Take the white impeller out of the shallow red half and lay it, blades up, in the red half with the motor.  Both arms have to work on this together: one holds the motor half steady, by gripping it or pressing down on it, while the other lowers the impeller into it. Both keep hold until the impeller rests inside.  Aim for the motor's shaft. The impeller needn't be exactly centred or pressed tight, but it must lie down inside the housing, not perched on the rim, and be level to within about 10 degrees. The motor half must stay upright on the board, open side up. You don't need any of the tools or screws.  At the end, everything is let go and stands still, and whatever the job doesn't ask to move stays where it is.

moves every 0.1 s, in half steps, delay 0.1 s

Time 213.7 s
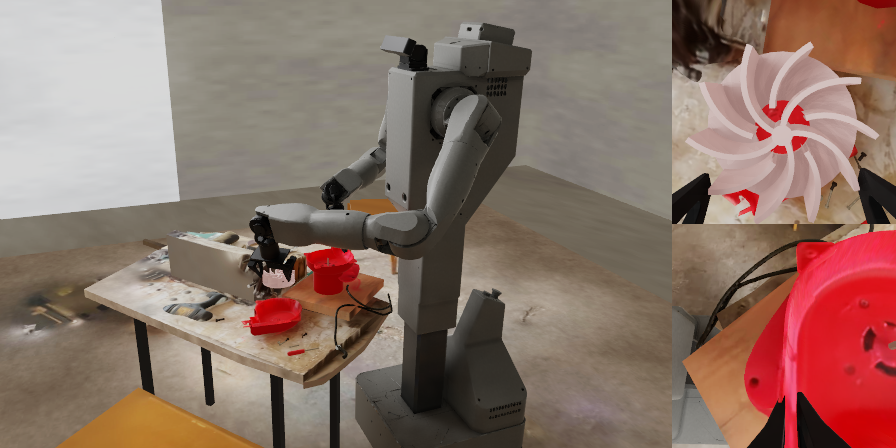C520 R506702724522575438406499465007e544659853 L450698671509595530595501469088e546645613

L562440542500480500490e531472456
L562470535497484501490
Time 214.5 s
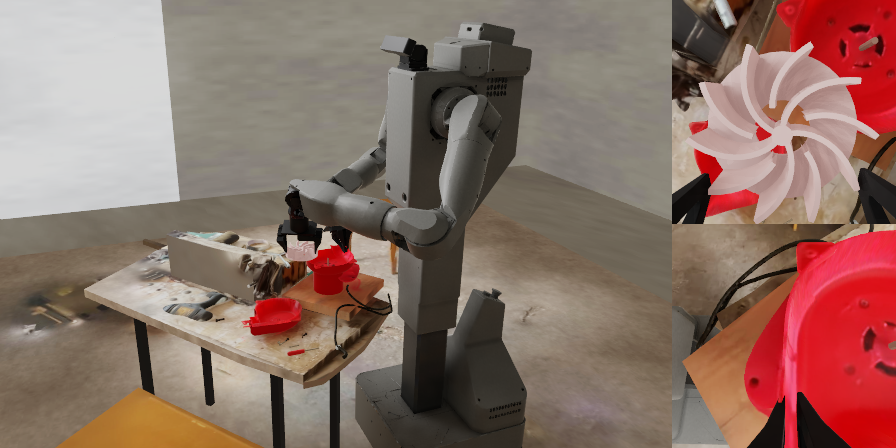C520 R506702724522575438406499465007e544659853 L471685686502595532600500493088e556643604

L536502524499490502490
L542510530499486502490
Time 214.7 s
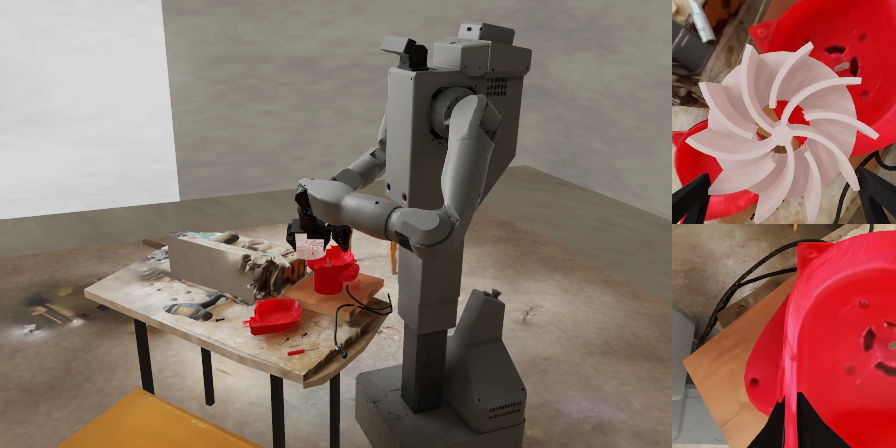C520 R506702724522575438406499465007e544659853 L476685689501595532600500497088e559643603

L552512534500486500490
L548514532501490498490
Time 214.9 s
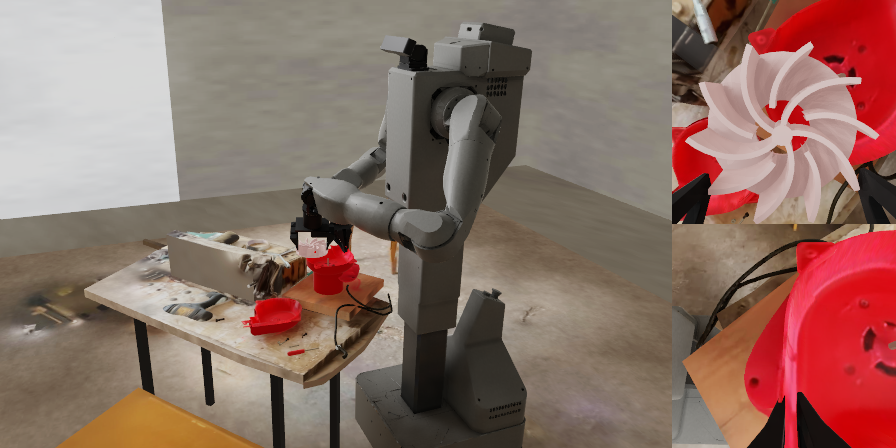C520 R506702724522575438406499465007e544659853 L479685692498595532600501503088e561644603

L525512518
L519508511
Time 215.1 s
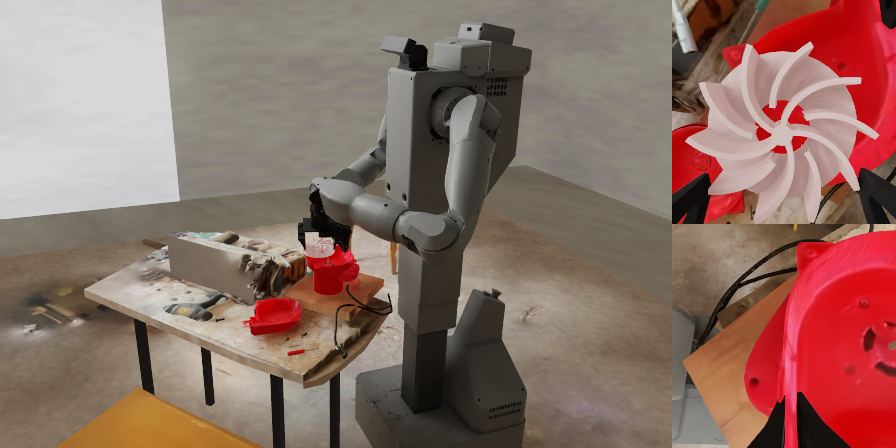C520 R506702724522575438406499465007e544659853 L484686695499594533600500505088e563646603

L519508513497496501490e517522512
L519506513e519524513
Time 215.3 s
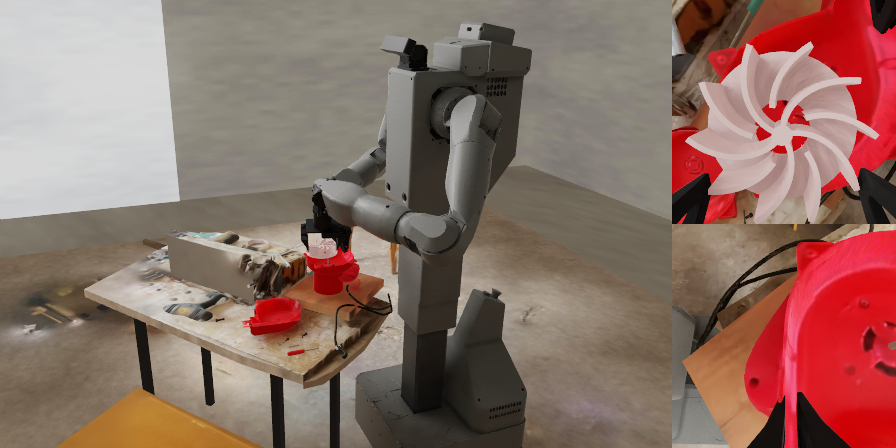C520 R506702724522575438406499465007e544659853 L485687696498595532600500506088e564647604

L521510518
L523512519
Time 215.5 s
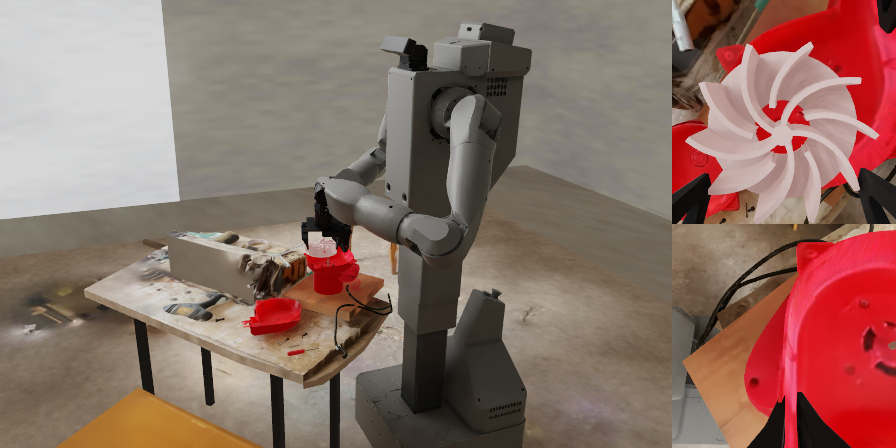C520 R506702724522575438406499465007e544659853 L486687696496595531600501508088e566649605

L514506514500498500490
L513506511
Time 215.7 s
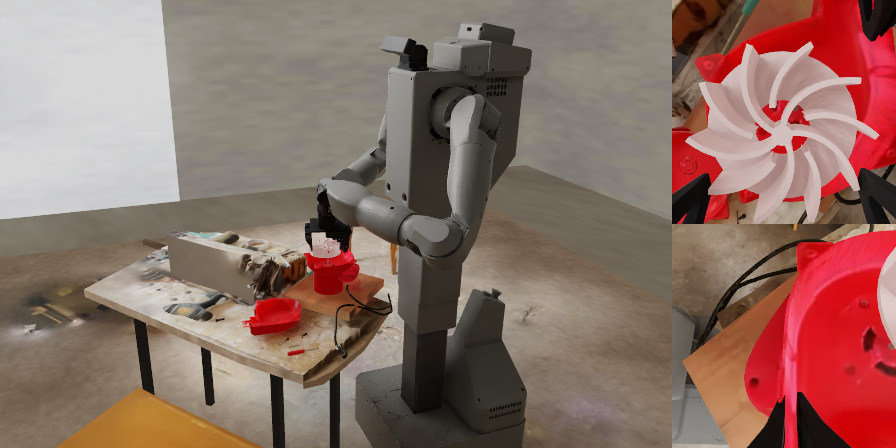C520 R506702724522575438406499465007e544659853 L489688698498595532600500507088e566649605

L513506511e516520514
L509504510e516522514
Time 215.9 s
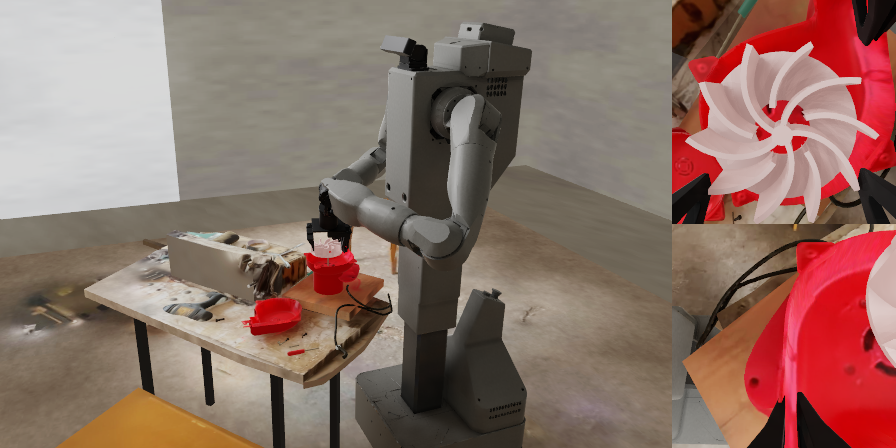C520 R506702724522575438406499465007e544659853 L489688698497595531600500508088e567650606

L509506512
L507504509
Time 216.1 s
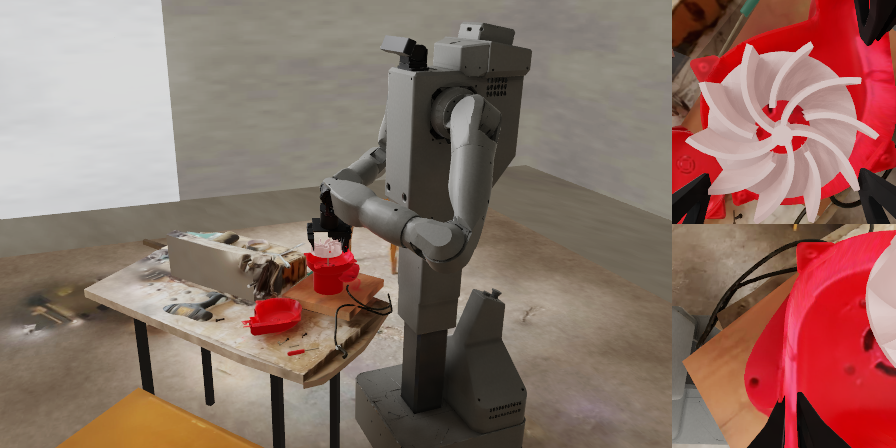C520 R506702724522575438406499465007e544659853 L490688699496595531600501509088e569652607

hold
hold
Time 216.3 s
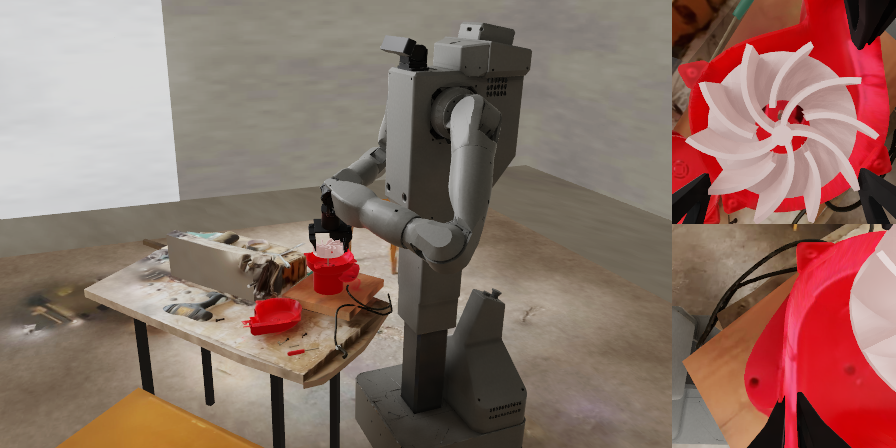C520 R506702724522575438406499465007e544659853 L491689699497595532600500508088e569653607

hold
L502514507496498501490
L503524510494498500490
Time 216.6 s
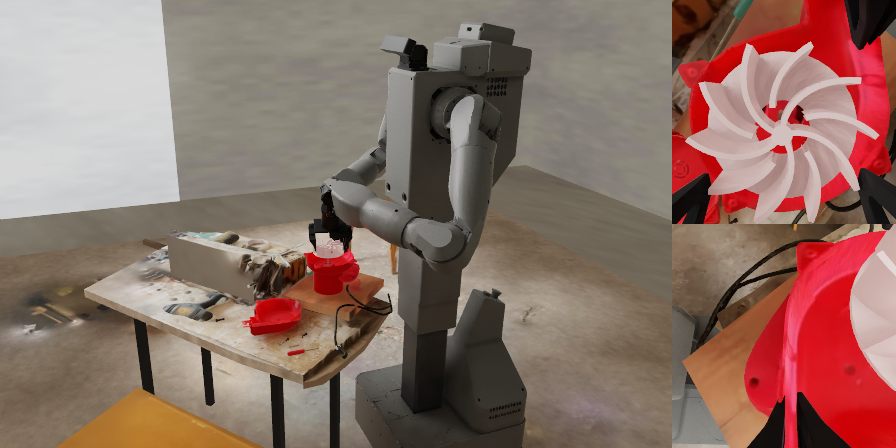C520 R506702724522575438406499465007e544659853 L491689699497595531600500509088e569653607

L503534510
L499532504
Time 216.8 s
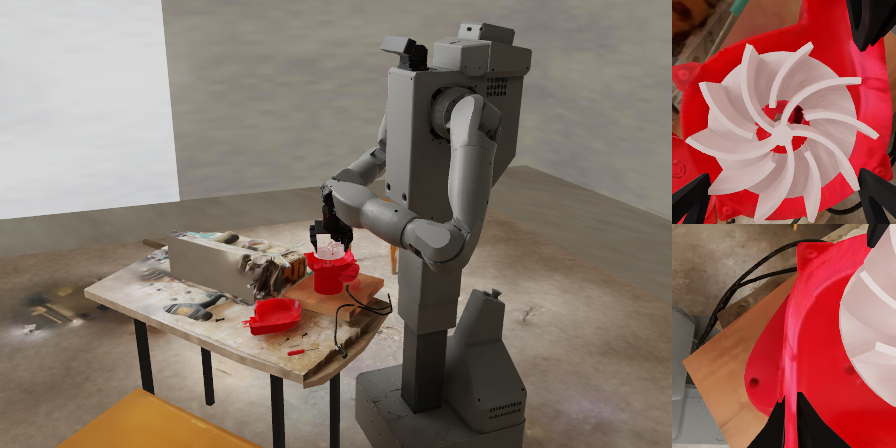C520 R506702724522575438406499465007e544659853 L492691701497596529600500509088e568653608

L492532497
L500524500e517524519
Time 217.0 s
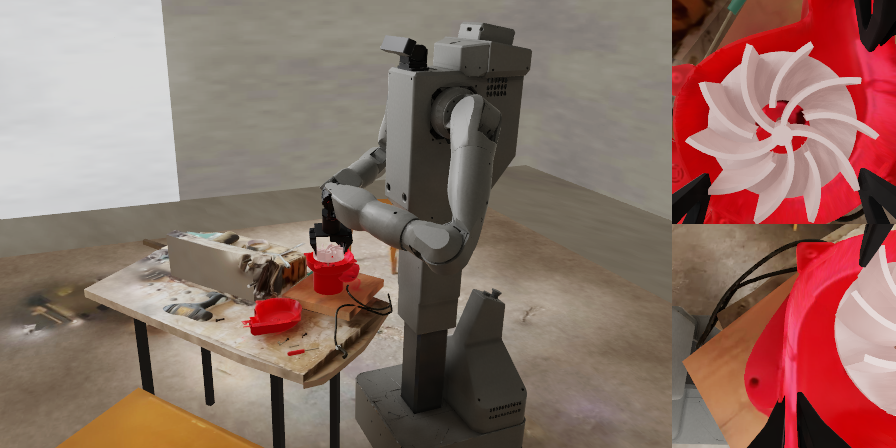C520 R506702724522575438406499465007e544659853 L491694701497596529600500509088e569654609

L499518502e516524521
L504520506
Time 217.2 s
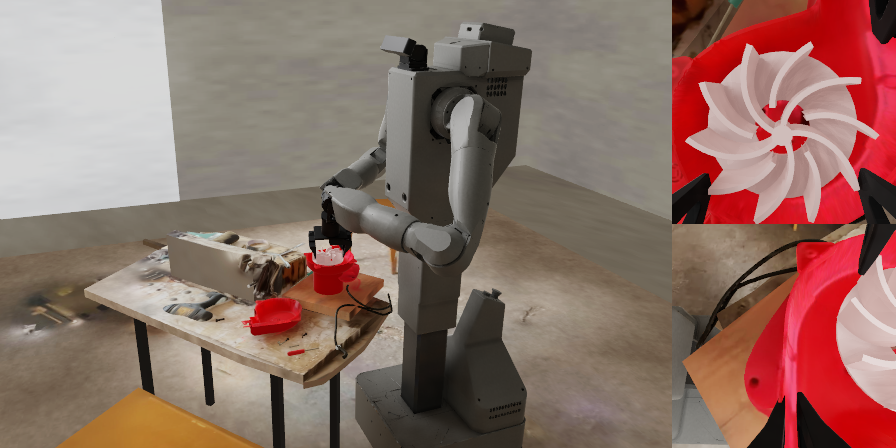C520 R506702724522575438406499465007e544659853 L490696700496596529600501509088e570656610

L507522505
L500514500
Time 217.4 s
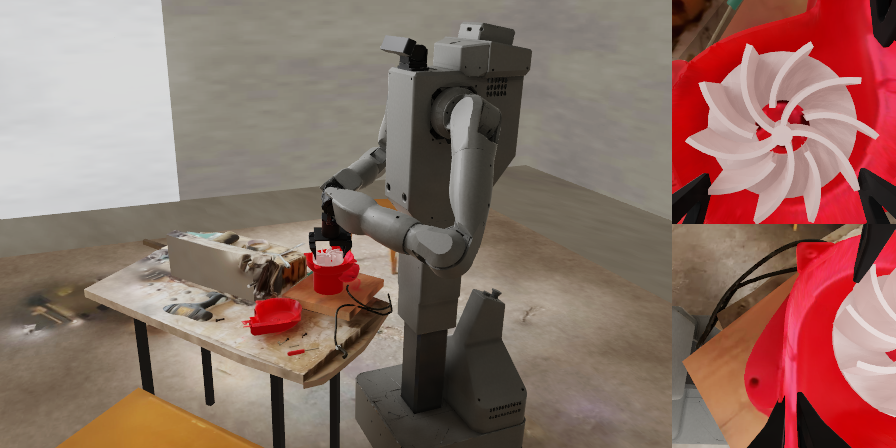C520 R506702724522575438406499465007e544659853 L491697701497596529600501509088e571658612

L498514499
L498516499e513518517
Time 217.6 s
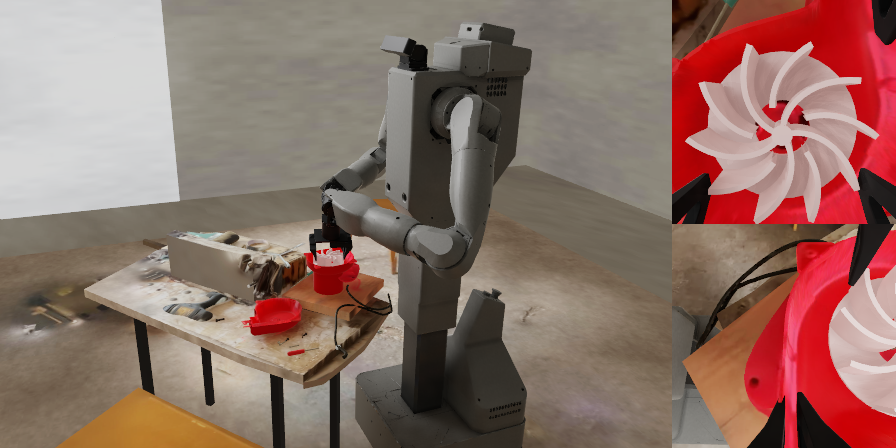C520 R506702724522575438406499465007e544659853 L491698701497596529600500509088e572658612

L500516500e516522521
L504514506
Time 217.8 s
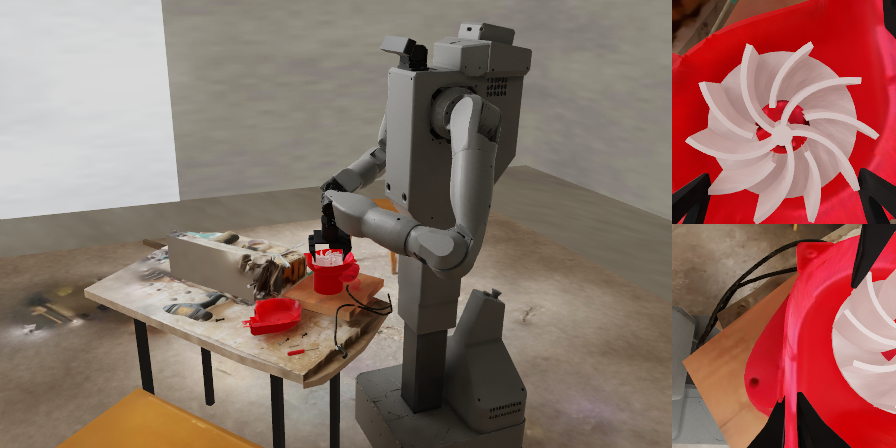C520 R506702724522575438406499465007e544659853 L490699700496596529600502509088e573659613

L506508506
hold
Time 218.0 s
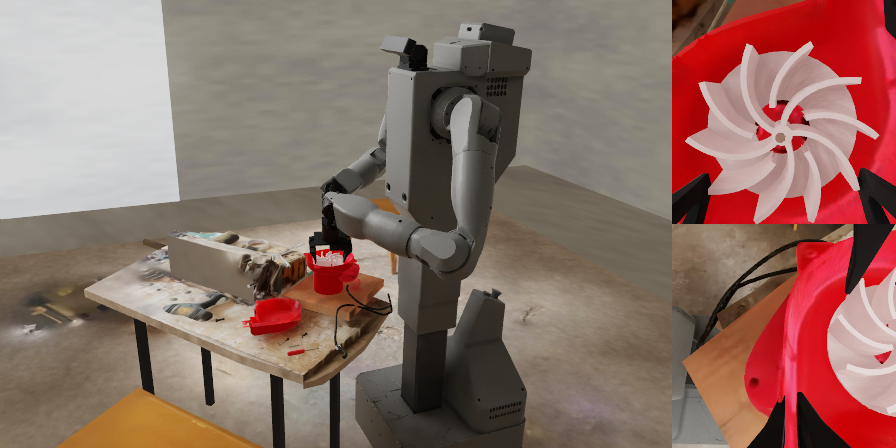C520 R506702724522575438406499465007e544659853 L491700701496596529600501510088e574661614

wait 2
L501506498
L501508498
L498506499
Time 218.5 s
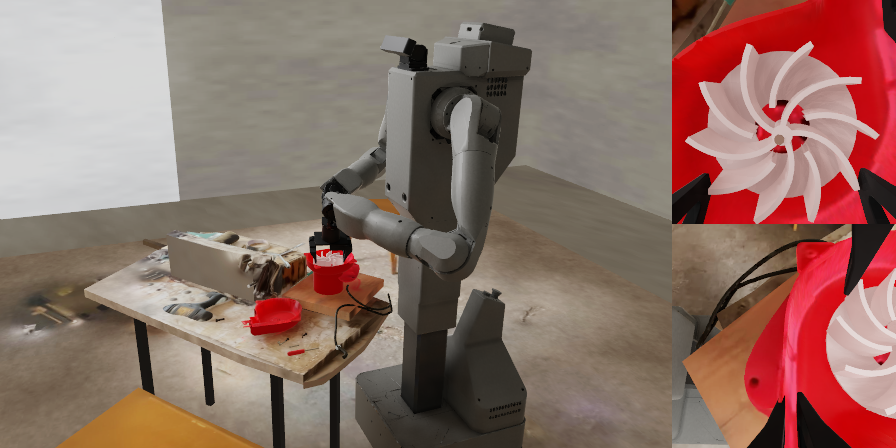C520 R506702724522575438406499465007e544659853 L491700701497596529600501509088e574661614

L499504497
L499504497
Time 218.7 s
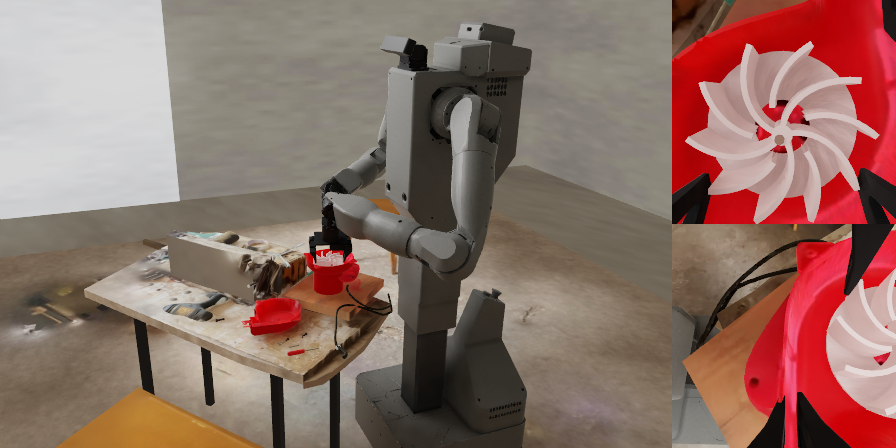C520 R506702724522575438406499465007e544659853 L491700701497596529600501509088e574661614

L499504497
L499504497
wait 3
L498502499498500499514
hold
hold
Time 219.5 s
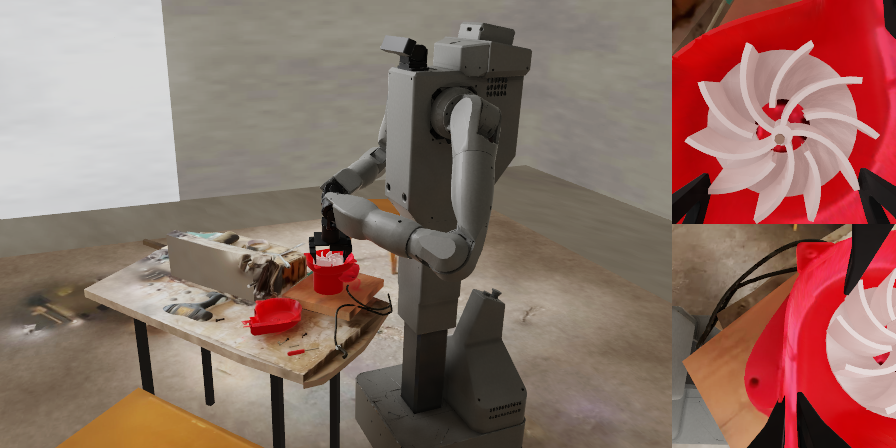C520 R506702724522575438406499465007e544659853 L491701701497596529600500509089e574661614

L501496503
L501494503
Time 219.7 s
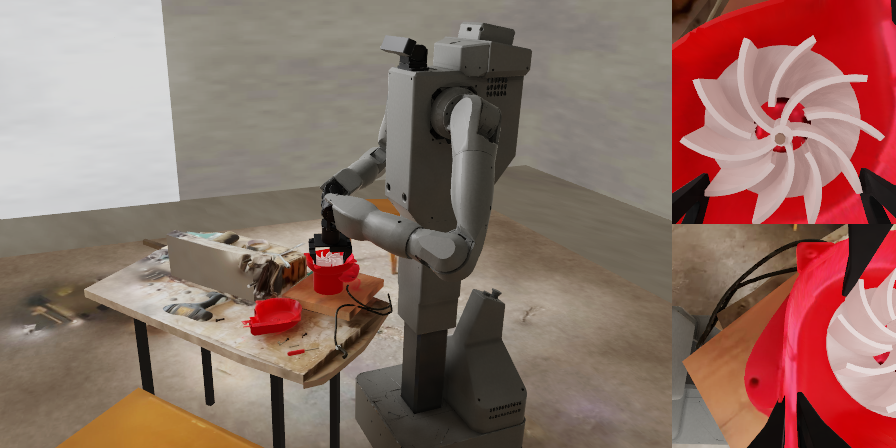C520 R506702724522575438406499465007e544659853 L491702700497596528600500509089e574661615

L501496503
R500500500500500500528 L502496494
R500500500500500500528 L502494488
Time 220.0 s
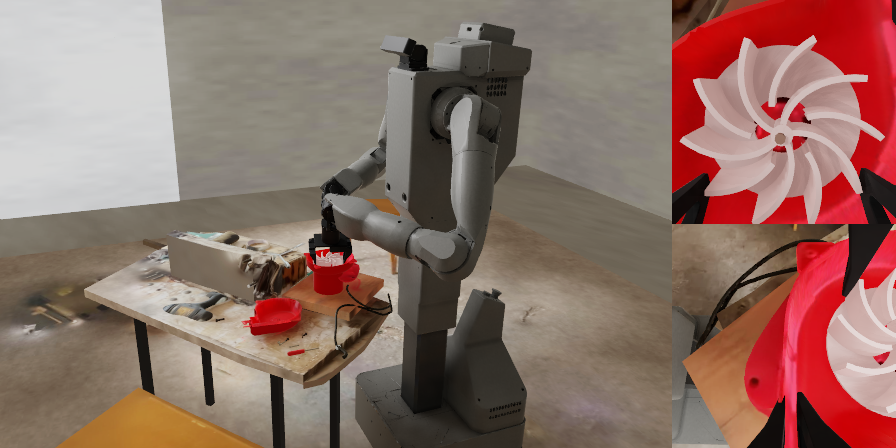C520 R506702724523575438406500465010e544659853 L491702700497596528600500509089e574661614

R494494504501502503521 L504480484
R485488507500502506500 L503466480
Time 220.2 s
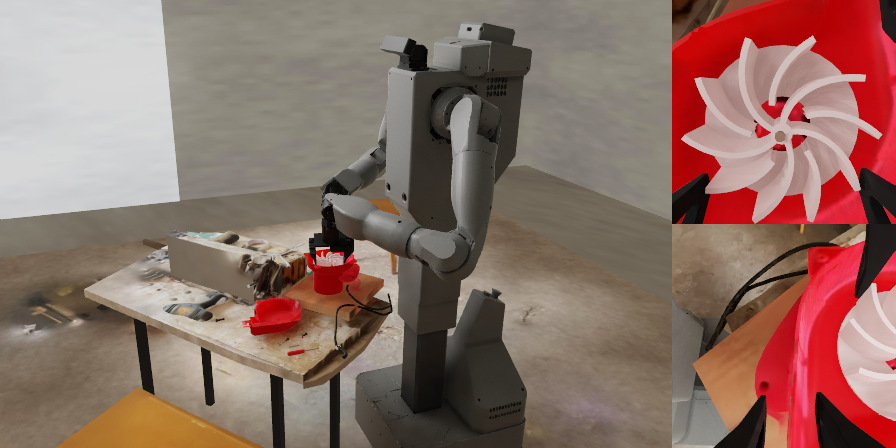C520 R508702724525574438407502464031e544659853 L491701700497596528600500509089e574661614

R483466524 L504440476e499482478
R474446542 L501420468e494472470
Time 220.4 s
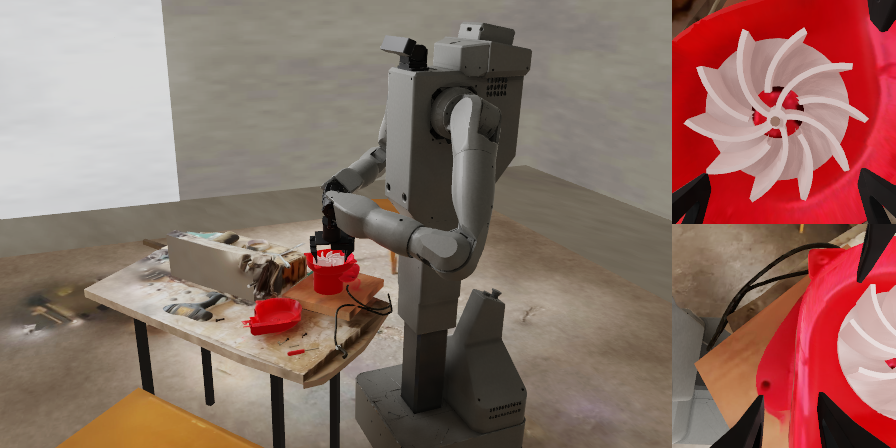C520 R507700724525574438406501465033e544658854 L492697698498596529600499509089e574659612

R469432561 L499420457
R472430571 L502426448
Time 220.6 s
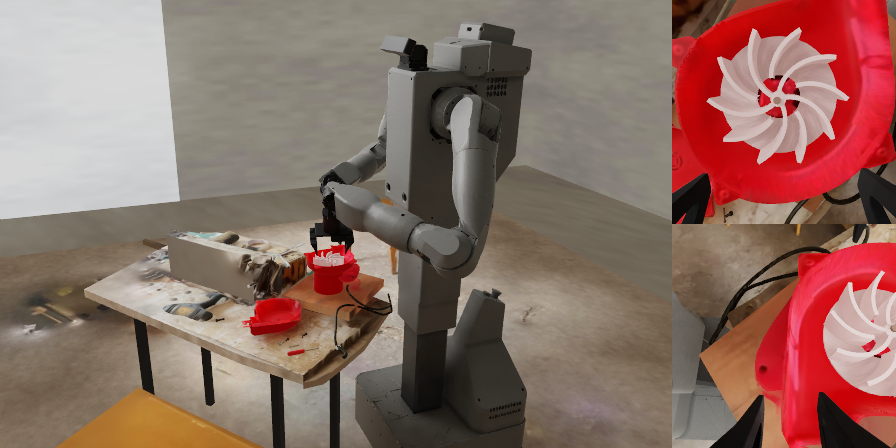C520 R504693729524574437406500465033e543653858 L492689695498596529600500509089e574657610

R485462548 L501458462
R498496518 L500486483
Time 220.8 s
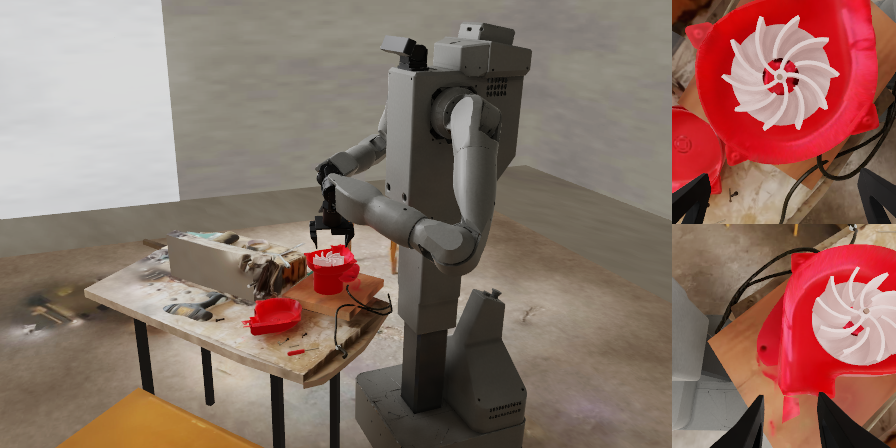C520 R501686736523575437406500465033e542648863 L492682690497596529600500509089e574653606

R505506498 L504500501
L507504505
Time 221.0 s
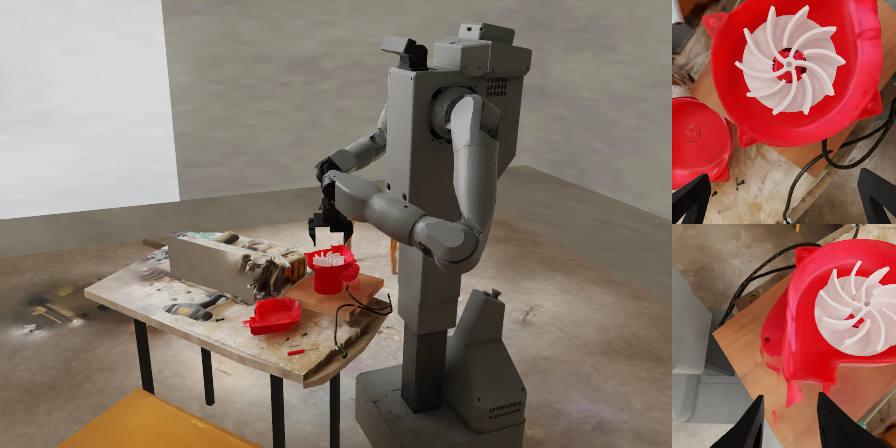C520 R502686737524575438406500465033e542646865 L491681689496596528600502510089e573652605

R492500499 L506502502
R492500499 L504502501
